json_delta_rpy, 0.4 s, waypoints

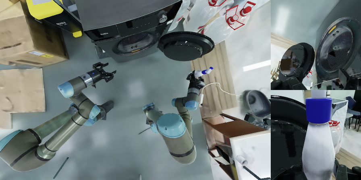R 484 -588 597, 82 -31 -47, -35 -93 0, 55. L 455 83 762, 52 -53 -67, 65 76 -9, 74. Camera 367 -127 1426, -8 5 -100, 8 -100 -5

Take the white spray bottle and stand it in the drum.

{"right": {"position": {"x": 47.3, "y": 119.0, "z": -5.4}, "rotation": {"roll": 0.1, "pitch": 0.0, "yaw": 15.3}, "grip": 0.17}, "left": {"position": {"x": 24.7, "y": -84.4, "z": -17.0}, "rotation": {"roll": -3.1, "pitch": -5.0, "yaw": -11.6}, "grip": 0.83}}
